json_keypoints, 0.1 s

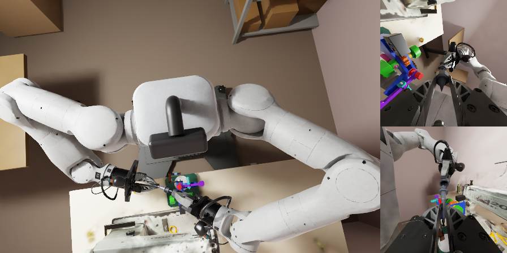R 186 -112 231, 34 94 -2, 94 -34 -7, 8. L 217 -41 272, -47 -75 -47, -11 -47 87, 28. Camera 113 18 1047, -16 2 -99, 14 99 0
{"right": {"points": [144.7, -225.1, 233.6, 173.0, -107.7, 232.2, 198.7, -117.2, 230.4]}, "left": {"points": [273.1, 48.8, 327.6, 214.0, -52.5, 292.6, 219.3, -29.8, 250.7]}}

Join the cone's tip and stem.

{"right": {"points": [144.7, -225.1, 233.6, 176.5, -109.0, 232.0, 195.2, -115.9, 230.6]}, "left": {"points": [269.2, 48.3, 327.1, 212.9, -46.8, 279.3, 215.0, -37.2, 261.9]}}
